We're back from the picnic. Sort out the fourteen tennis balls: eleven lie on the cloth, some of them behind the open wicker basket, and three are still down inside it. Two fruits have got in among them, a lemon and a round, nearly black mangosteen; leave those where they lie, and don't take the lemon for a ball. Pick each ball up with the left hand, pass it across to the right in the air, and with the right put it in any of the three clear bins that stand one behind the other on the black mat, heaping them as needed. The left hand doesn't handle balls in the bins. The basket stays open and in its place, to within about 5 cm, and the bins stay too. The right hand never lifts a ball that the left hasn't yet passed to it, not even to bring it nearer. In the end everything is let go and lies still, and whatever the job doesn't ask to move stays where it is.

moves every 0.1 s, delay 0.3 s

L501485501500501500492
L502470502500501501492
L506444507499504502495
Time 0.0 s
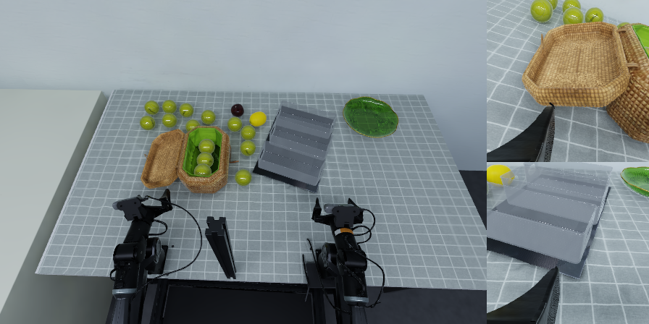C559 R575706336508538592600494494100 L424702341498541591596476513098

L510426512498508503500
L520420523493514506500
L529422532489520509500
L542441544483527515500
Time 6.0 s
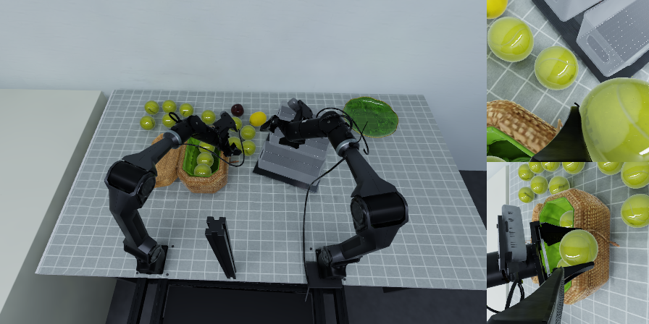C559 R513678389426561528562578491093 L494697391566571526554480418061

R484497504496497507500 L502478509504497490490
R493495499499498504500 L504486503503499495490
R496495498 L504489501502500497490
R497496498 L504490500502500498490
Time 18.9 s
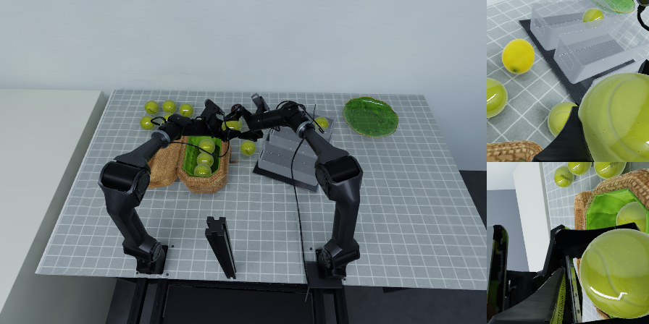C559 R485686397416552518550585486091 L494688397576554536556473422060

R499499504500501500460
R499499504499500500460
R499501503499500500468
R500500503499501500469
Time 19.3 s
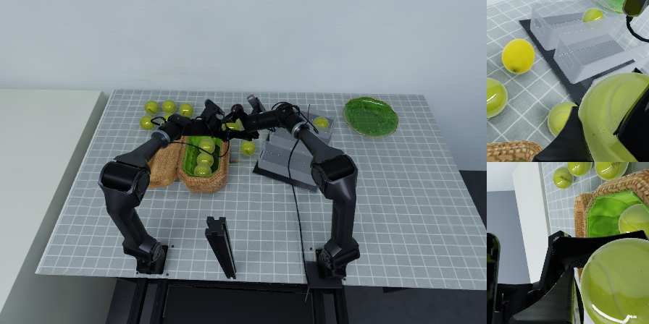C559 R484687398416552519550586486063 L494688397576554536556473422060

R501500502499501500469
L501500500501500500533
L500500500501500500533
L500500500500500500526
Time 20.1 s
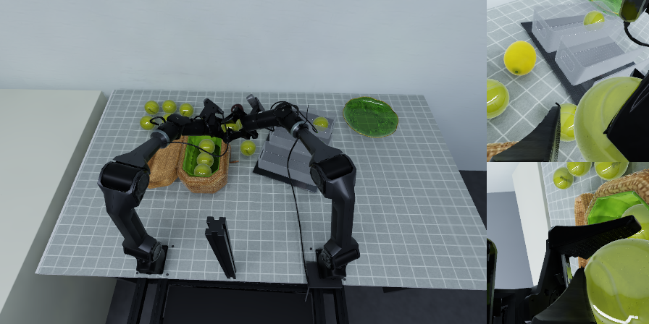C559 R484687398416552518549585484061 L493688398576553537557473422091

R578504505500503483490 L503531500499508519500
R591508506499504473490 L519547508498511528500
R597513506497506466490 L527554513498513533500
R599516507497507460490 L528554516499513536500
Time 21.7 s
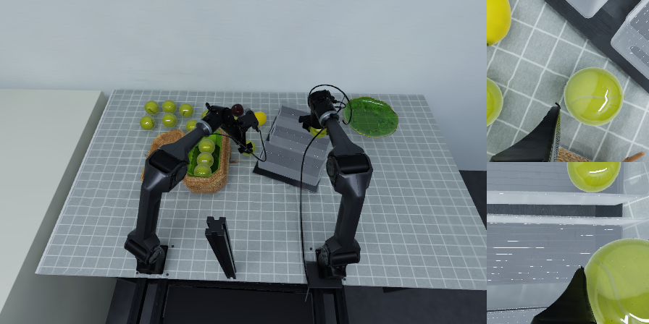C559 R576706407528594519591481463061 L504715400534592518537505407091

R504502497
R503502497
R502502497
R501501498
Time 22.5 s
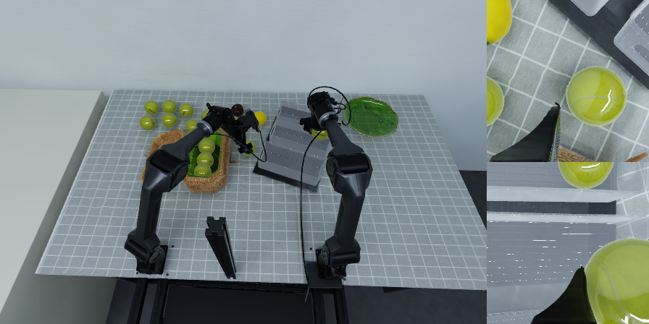C559 R577707406530594518590478463061 L504715401533593519537506407091

R502519502 L503518506
R503534502 L505531509
R505545503 L507540511
R505544503 L507536509
R505537503 L507531506
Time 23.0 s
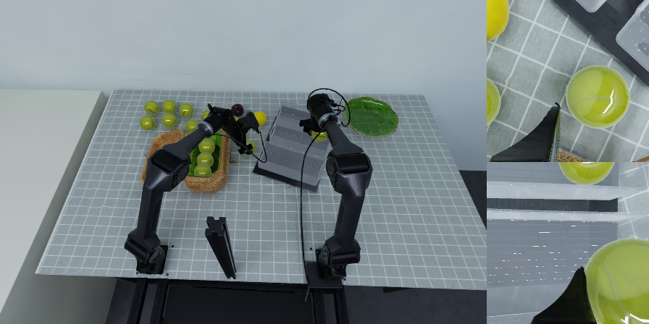C559 R577712406530594518590478463061 L505721401532593518537505407091

R504526503 L506523503
R504519503 L505518502
R503512503 L503511500
R503507502 L502506499
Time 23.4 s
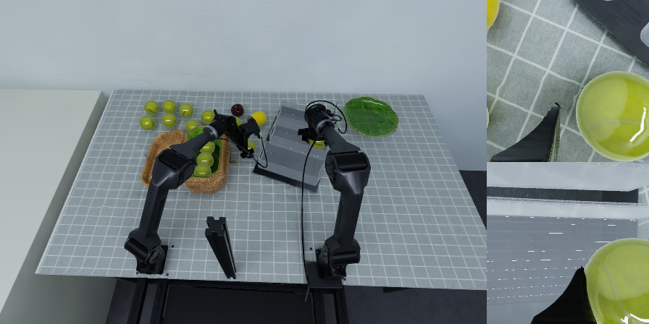C559 R578725406530594518590478463061 L506732404532593519537506407091

R502504502500500501518 L501503499
R502504502500500501518 L501503499
R502504501500500501514 L501503499500500499460
R501503501 L501502499500500499460
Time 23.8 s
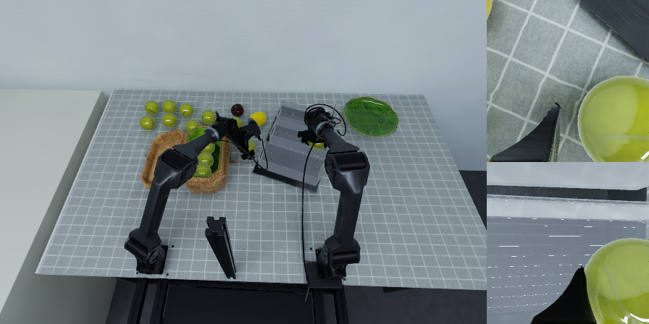C559 R578726406530594518590478463063 L507733404532593519537506407091

R499489501 L500501499500500499460
R497475500 L500500500500500500468
R480453497500499507500 L500500500500500500469
R463436493500498513500 L500500500500499500469
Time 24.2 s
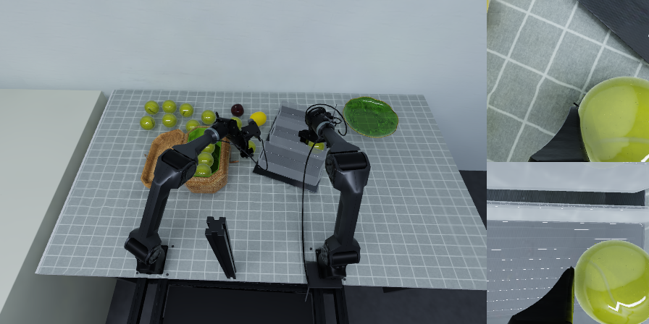C559 R579725407530594519590479463077 L507734404533592519537506407062

R438433488501495525514 L499488498500499499490
R419439483501492533514 L497476497
R407449480502490541508 L491453494500495489490
R402453479502489545500 L485431491501491479490
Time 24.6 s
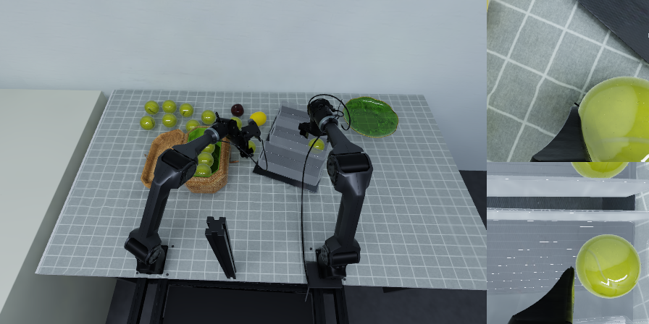C559 R568708405515597520593493463087 L507733404533592519537506407061

R400455479502489549500 L480421490502487470490
R400456478502488551500 L477420494504485466490
R401458478503488550500 L476426495504485465490
R403457478503489550500 L477431493504485466490
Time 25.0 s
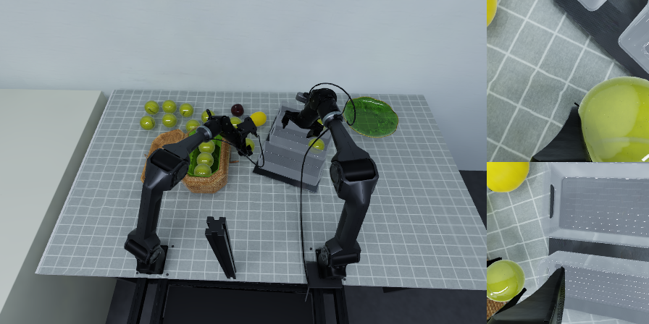C559 R542695401472593522590534471092 L504718399547586519544496410061

R419462482504491541500 L480442494504488471490
R435467486503493533500 L483450494503490476490
R462477492503496519500 L490466497503495486490
R480486495502498510500 L495480499502498493490
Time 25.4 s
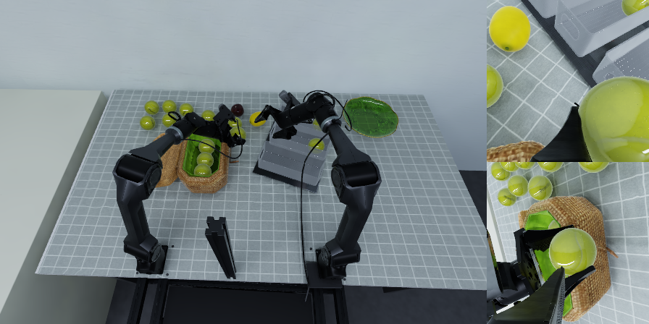C559 R509683395424562519559578482092 L496695397572562532555477420061

R491494497501499504500 L499488499502500497490
R495497498 L500492498
R496497498 L500492499
R496496498 L500491499
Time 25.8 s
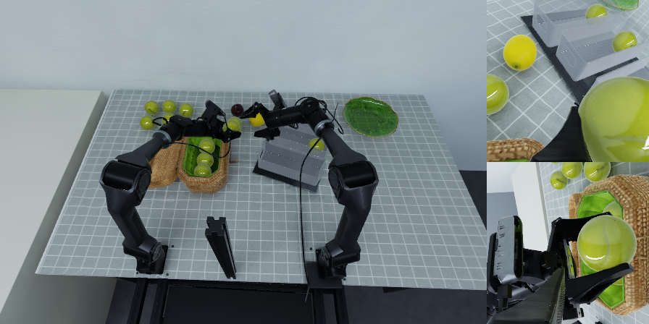C559 R502679394417553519551585484092 L494690398575555536557473423061

R496497498 L499492499
R497498498 L500494499
R498499498 L501497499
hold
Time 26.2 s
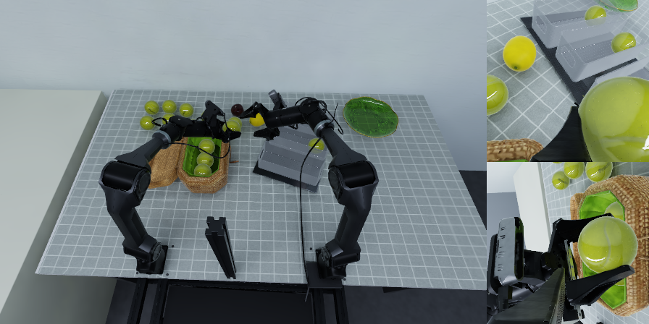C559 R502678394417552519550585485092 L494689398575554537557473422061

hold
hold
hold
R490505503
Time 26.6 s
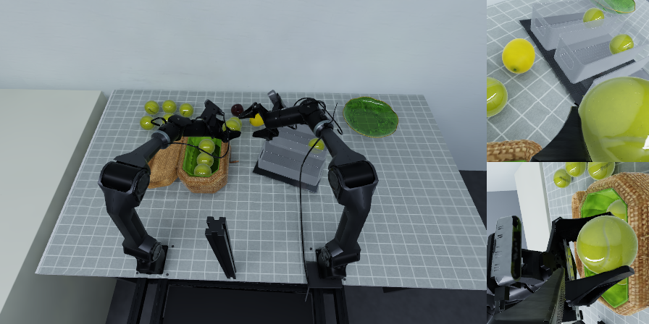C559 R501678394416552518550585485092 L494689397576554536556473422061

R479511506
R465520509
R457525512
R462521511
R470516510
R484508508
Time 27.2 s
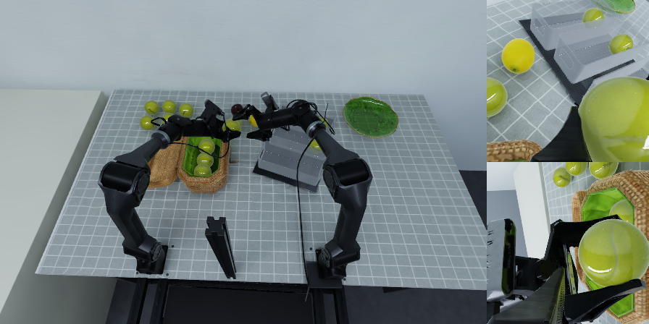C559 R492684396416552518550585485092 L494689397576554536556473422061

R493502506
R498499505500501501460
R499498504500501501460
R499499503500501500460
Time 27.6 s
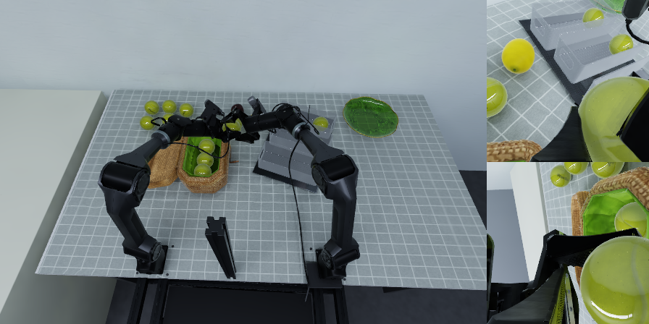C559 R485688397417552518550585486092 L494689397576554536556473422061

R499499503500501500468
R500500503500501500468
R500500503500501500469
R500500502 L500500500499500500532
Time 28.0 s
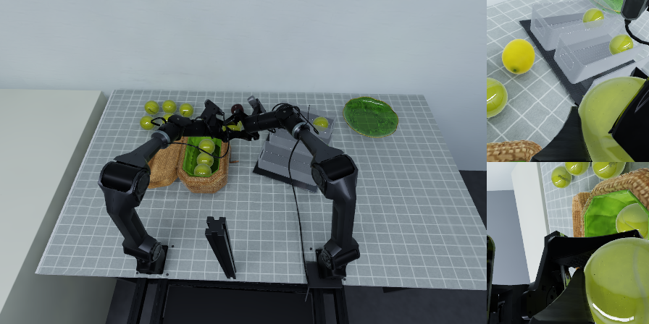C559 R485688398416552518550585486062 L494689397576554537556473422061

L500500500499500500532
L500501500499500500525
L499502499499500501507
R514499499 L490497495
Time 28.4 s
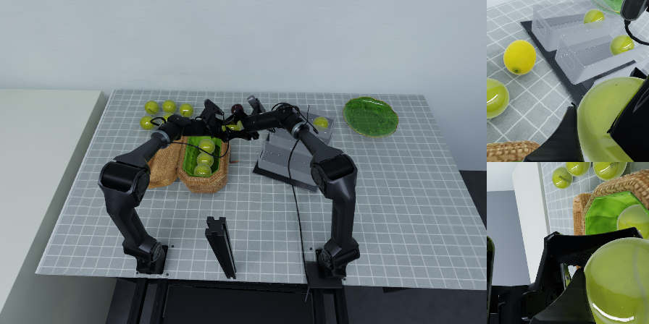C559 R485688398417552519550585485062 L493688398576553537556474422085

R527498499 L481491490
R551502494499500492490 L471497501499499505500
R571503490498501484490 L463509515498497509500
R584508482496503473490 L472531537496495517500
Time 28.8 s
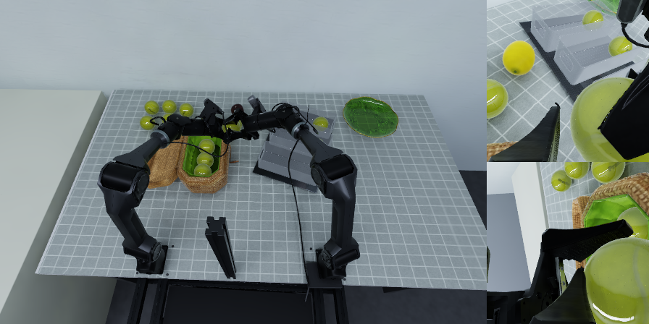C559 R487689399417552519550585485062 L492686397576553537556473422091

R590513477495504465490 L484546552494493523500
R590518473493506459490 L494555557493491526500
R590520471492506455490 L500556554493491527500
R589523471492507453490 L503554551494491526500
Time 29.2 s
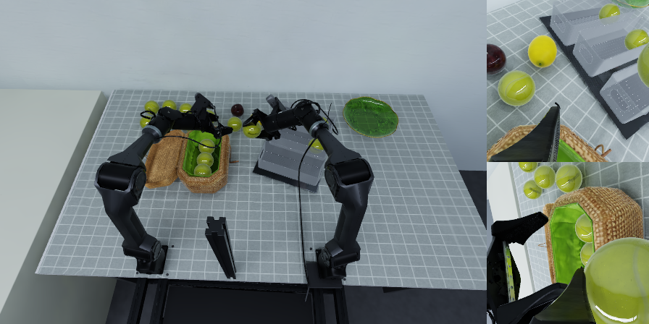C559 R511689395432570521568571481062 L483690406567564538562480424091

R589524471492508452490 L504552549495490526500
R585526472493508453490 L505546537495492522500
R582528472493508454490 L504541527496493518500
R565528477494506462490 L502526514497496511500
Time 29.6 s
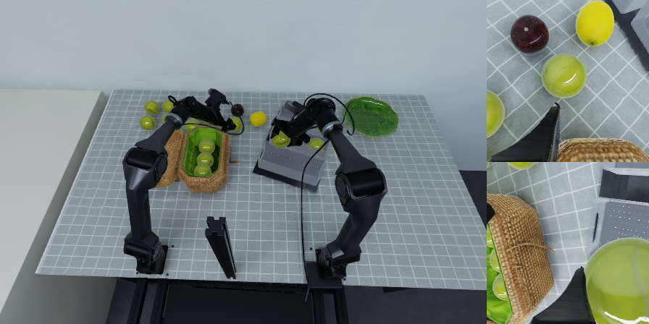C559 R539696386475595517591529471062 L486707424542582538572495431091

R549527482495505470490 L500514506499498506500
R528517488497503482490 L499506503
R514510493498501491490 L499503502
R507505496498500496490 L500503502
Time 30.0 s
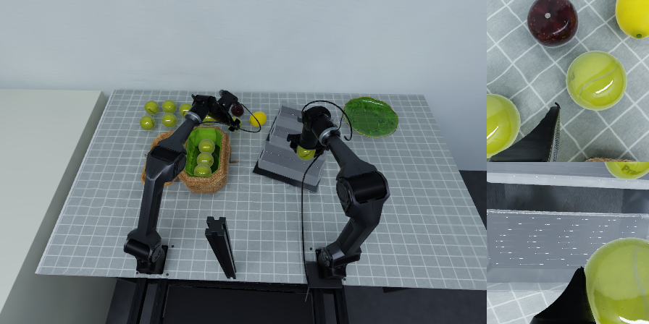C559 R561705379518598510592487464062 L487717430527589537576504435091

R504504497498500497490 L500504502
R504504497498500497490 L500504502
R504504497 L501503501
R504503497
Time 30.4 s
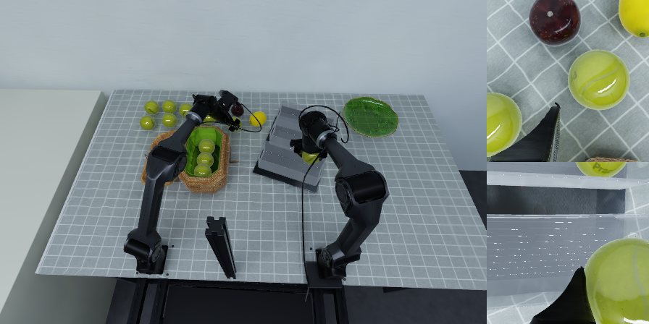C559 R563706378524597509591481463062 L487717430526589537576505435091

R503502497
R501502498
hold
hold
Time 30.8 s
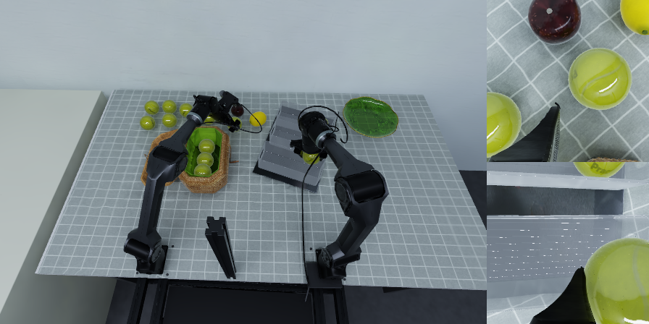C559 R564707378526596508591479463062 L487718430526589537575505435091

hold
hold
hold
R501510499499500501490 L505502508502500499500
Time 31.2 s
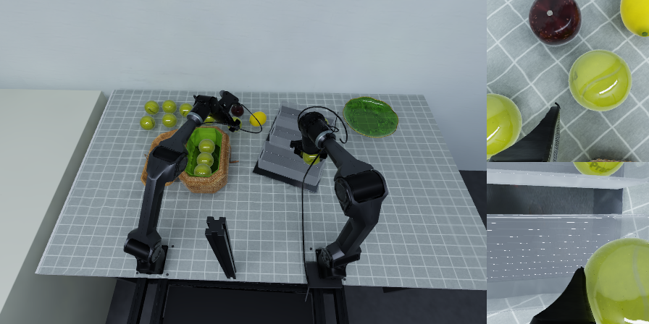C559 R564707377526596508591479463062 L487718430526589537576505435091

R502520498498501501490 L510504516504500497500
R503536499497501502490 L513519520506501496500
R503546501497501503490 L514532520506501496500
R503543503498502503490 L512535516504501497500
R502535503500502502490 L509533511
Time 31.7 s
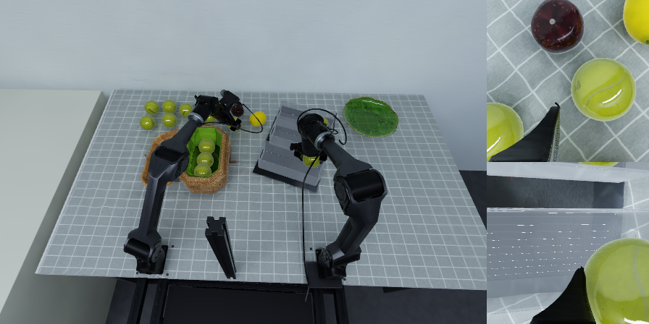C559 R565715375526596504591476465062 L489722435528587541576507435091

R501525503501502502490 L507523506
R501518503502502502490 L506513506
R502510503 L505504504
R502504503 L505499503
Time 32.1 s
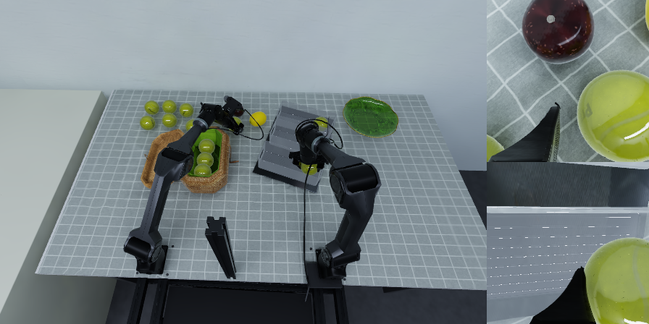C559 R565726375525597501591477465062 L491734438529586542576507435092

R502501503502501501517 L504497502
R502500503501501501517 L504496501
R502500503501501501514 L503497500501500498460
R502500503 L503498500500500498460
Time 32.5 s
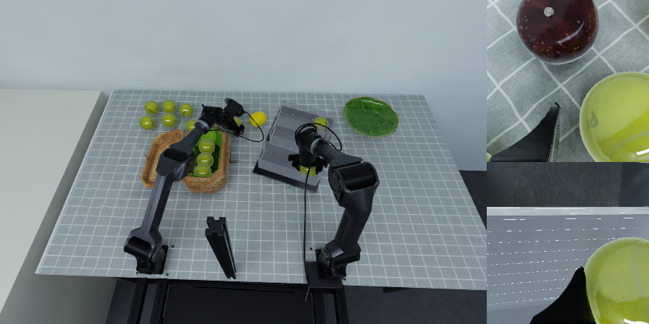C559 R565728375525597502591477464064 L492735439529586543576507435092

R499487503 L503498499500501499460
R498474502 L501498499500501500468
R485452505502499506500 L500499499500500500469
R473435506502498512500 L500499499500500500470
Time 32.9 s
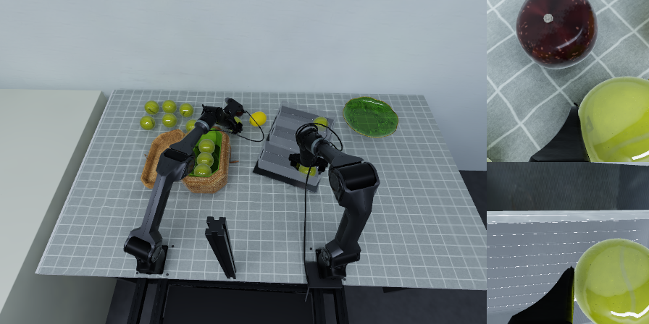C559 R566728376524597502590478463077 L493734439530585543576506435061

R449432510504496524514 L499486498
R431437511505494533514 L498473496
R420445513506493541508 L498453485500501497490
R415449514507492546500 L497435478501502493490
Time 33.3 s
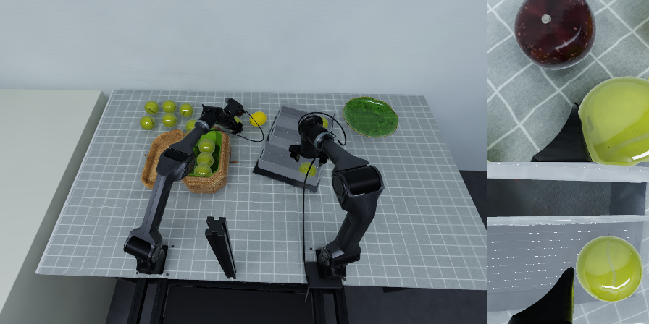C559 R560711380515599506592488463084 L493734439530585543576506435061

R415452515507491548500 L499431464503504487490
R417453517509491549500 L500437454503506483490
R419455519510492549500 L500447447503507479490
R421457519510493548500 L501451446504507476490
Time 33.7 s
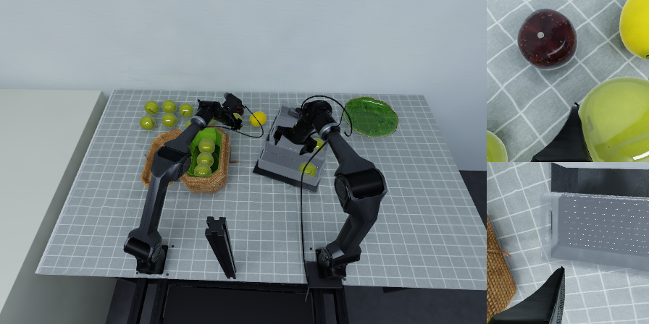C559 R534696385469594513589534470092 L493717431537583541574501432061

R434463517508495540500 L502454444505507475490
R446470513506496532500 L503455443505508475490
R467481507504497519500 L502462452504506479490
R480488502503497510500 L501469460503505483490
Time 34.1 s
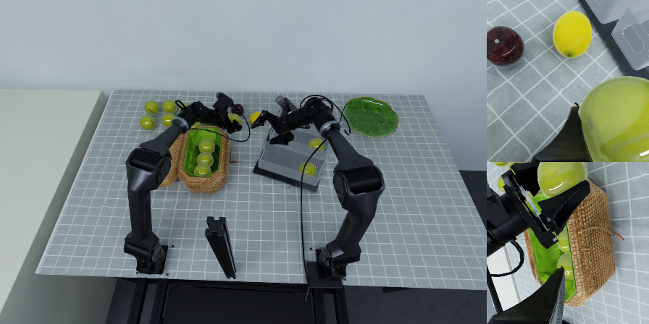C559 R508682392424562518559578481092 L494698409563568537564482425061

R490492500502498504500 L500482476502503490490
R493493499502499503500 L500491487501502495490
R493493499502499503500 L499497495
R493493499502498502500 L498499497
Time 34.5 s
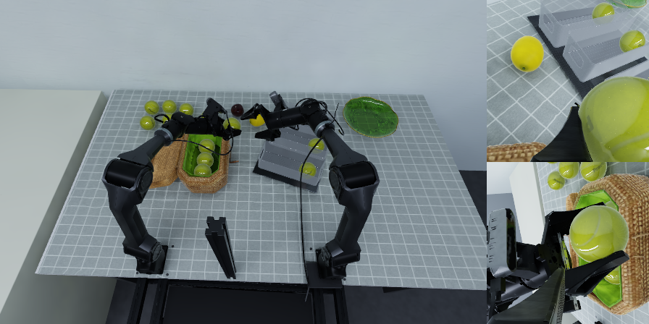C559 R503680394418554519551584483092 L494689398575555537557474422061

R494494499 L498499497
R497495499 L498499497
R499498499 L499499498
hold
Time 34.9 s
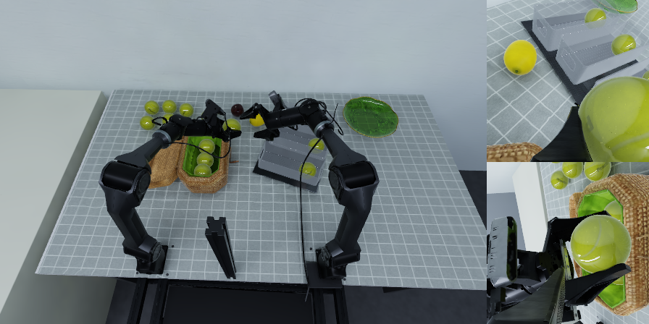C559 R502679394417552519550585485092 L494689398575554537557474422061

hold
hold
hold
hold
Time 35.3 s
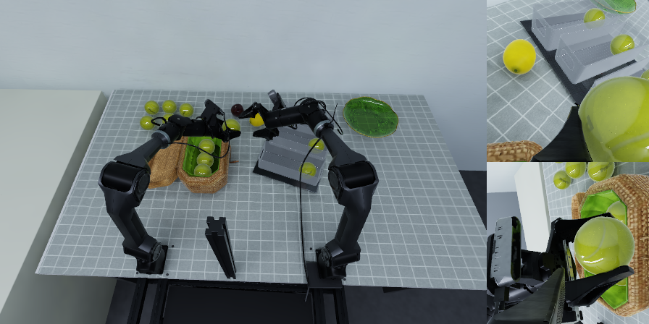C559 R502678394417552519550585485092 L494688398576554537557474422061

R488505503
R477510506
R464518508
R457524511
R463521510
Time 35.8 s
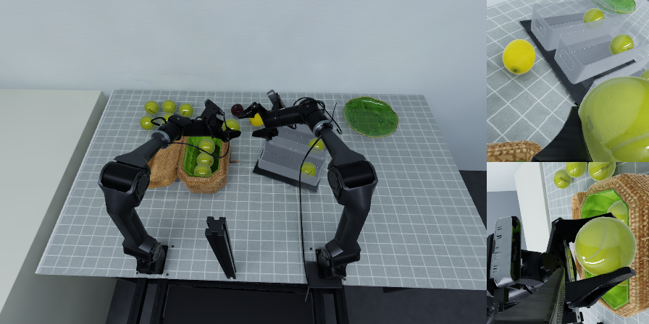C559 R498679394416552517550585486092 L494688397576554537557474422061

R471517509
R485508507
R494502505
R499499504500503501460
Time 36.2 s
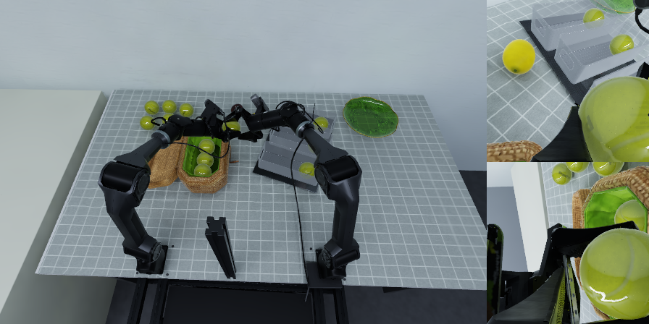C559 R485687397416552516551585487092 L494688397576554537557474422061

R501499503500502501460
R500499502500502501460
R501500501500501500468
R501500502500501500469
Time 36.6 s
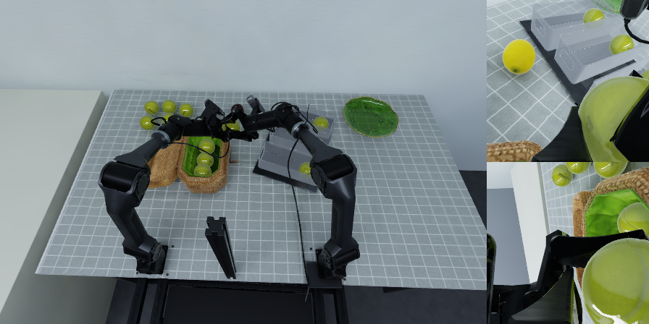C559 R484687398416552517550585486063 L494688398576554537557474422061

R501500501500501500469
L500500500499500500532
L500500500499500500532
L501500500500500500525
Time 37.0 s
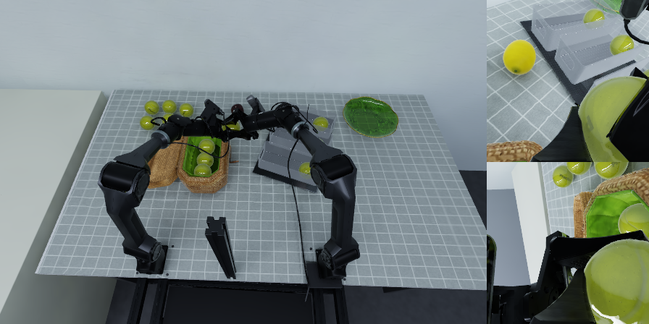C559 R484687398416552518550586486061 L494688398576554537557474422064

L500500500500500500507
R515499499 L491494495
R529499500 L481488491
R552500515503503492490 L463491502499498504500
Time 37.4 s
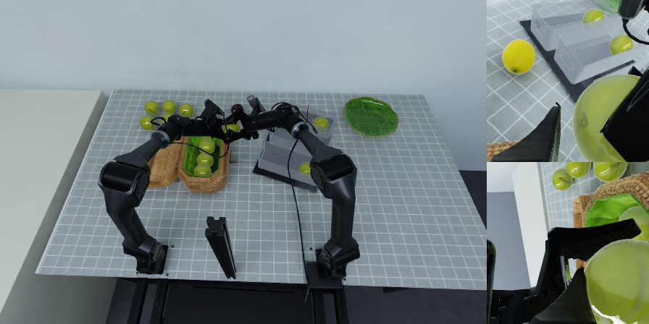C559 R484688398417552519550585486061 L494688397576554536556473422091

R569502531506506484490 L450498516498495508500
R578506547510510474490 L448515540496490515500
R580508556512513468490 L453525558495487520500
R578511560513515463490 L460537567493484523500
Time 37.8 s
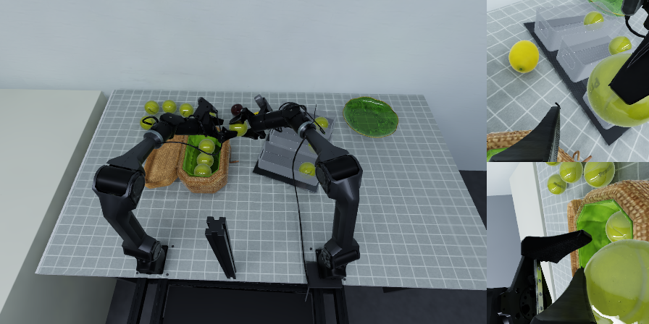C559 R500689404423559524557581485061 L482685400572557539560475424091

R576517561513517459490 L463543569493482525500
R574520561513518458490 L466544567494481526500
R573519562514519458490 L471542565495481526500
R571521562514519458490 L476540558495483524500
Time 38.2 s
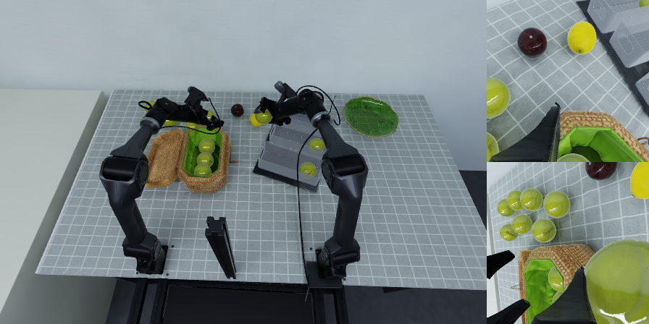C559 R522691420451577541579559485061 L471694418553573543574485434091

R569522561515518458490 L479539550495484521500
R554524548512515464490 L484537536495487517500
R541525535510512471490 L489534527496490514500
R523514519506507483490 L494522515498494509500
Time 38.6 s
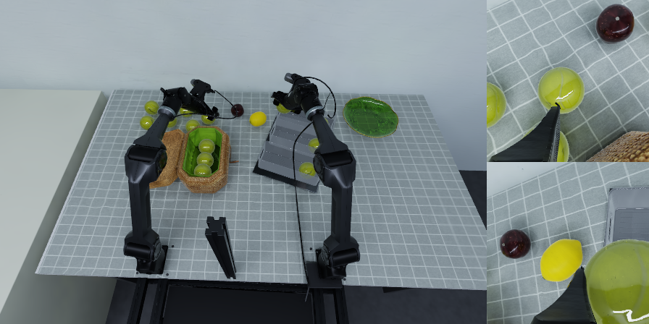C559 R548701442503581558594517471061 L463709440520586546587506451091

R511503510504503491490 L497511507499497505500
R504493507504501496490 L499503503
R502490505504500497490 L500499503
R502492504503500497490 L501500503
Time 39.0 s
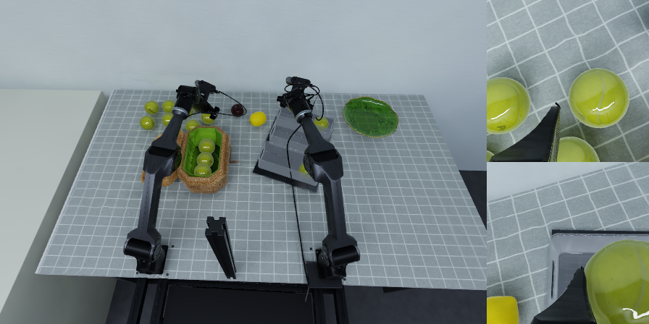C559 R556708447522577560593501464061 L461716445509590544589513456091

R502494503502500498490 L501501503
R502495503 L501501502
R502498502
hold
